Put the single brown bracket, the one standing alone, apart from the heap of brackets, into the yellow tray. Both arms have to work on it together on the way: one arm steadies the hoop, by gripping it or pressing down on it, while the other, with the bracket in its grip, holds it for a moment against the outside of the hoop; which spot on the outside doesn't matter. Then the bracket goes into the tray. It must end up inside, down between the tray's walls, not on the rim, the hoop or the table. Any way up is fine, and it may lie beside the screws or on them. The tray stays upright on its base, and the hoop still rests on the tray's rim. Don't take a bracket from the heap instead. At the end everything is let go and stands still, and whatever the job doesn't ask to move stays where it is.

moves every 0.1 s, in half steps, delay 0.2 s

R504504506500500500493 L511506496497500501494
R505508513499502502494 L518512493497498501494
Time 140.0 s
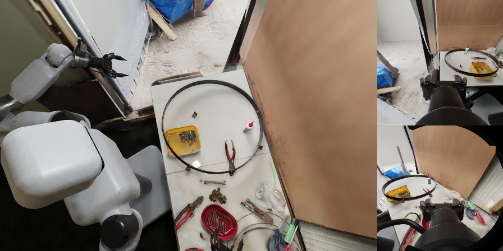C572 R541750219542559569585500448088e421721147 L420750408577562515519500402089e304714326

R505510518e509464489 L527514488496498500500e497464516
R505508519e511450485 L528514486e496448520
R503516514 L522518485494500504500
R503510512 L516512487
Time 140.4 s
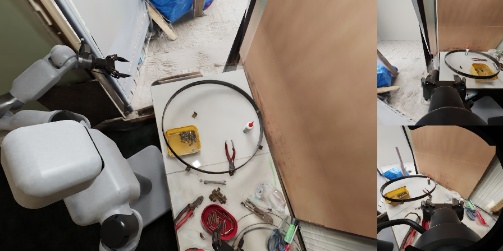C572 R542751222543559568585500447083e422718146 L424752407577562515520498402083e304711328

R502510516499500502493e513464490 L518512488497500503494e501462518
R505510518499502502493e516456489 L523514488495498502494e501452522
R503514519498500504495 L523518486
R503510519 L523516486497500503500
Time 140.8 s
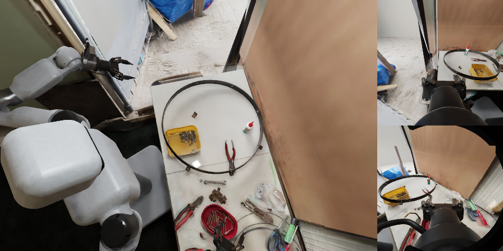C572 R543753224543560568584501446079e424713144 L428754405576564514521495402080e304705332

R505512518e518470493 L525516487495498502500e506466527
R506512520499502502500e521462492 L525514487495498502500e507460529
R504516517 L522518485494500504500
R502510516 L521512487
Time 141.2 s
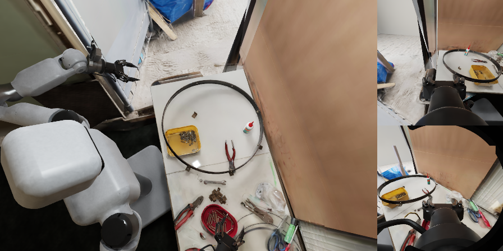C572 R545755228542560567584502446076e428708142 L433757403575565513523493403078e305700336

R502512516499500502493e519474495 L521514487497500501495
R505510519500502504493e527468494 L523514486495498502495e509484526
R505512519 L526514485495498502500e511482531
R505512518 L523514486497500503500
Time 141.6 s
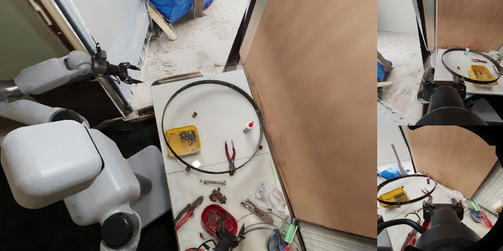C572 R546757231542561567583503445073e432704141 L437759401574566512524490403075e306698341

R503514519499500502500 L523514486495498502500
R505512519e528474497 L523516486495498502500
R506510522499502502500e529470498 L526514485495500502500
R502512516 L523512486
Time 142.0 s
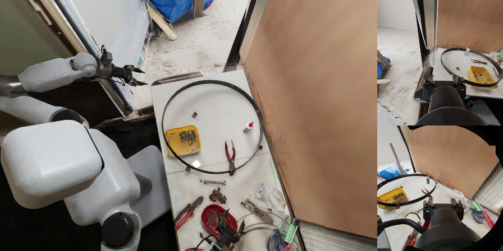C572 R548759234542562566583503444070e437702141 L442762399573567511526487404074e309696347

R503510519499500502494 L523512488497498503494
R505512518498500504494 L523514486495498502494
R505512519498500504495 L526512485495498502495e515492531
R507510518 L525514487e517492531
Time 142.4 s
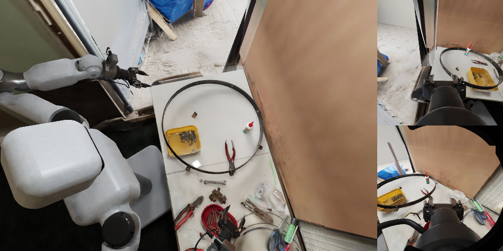C572 R549761238542563565582504443067e442699140 L447764397572569510528485405071e311696352

R505512518499502502500 L524514484497500503500
R505512518e528488501 L524514484495498502500
R505510519499502502500e530488502 L523514486
R504510517 L521512487497500503500
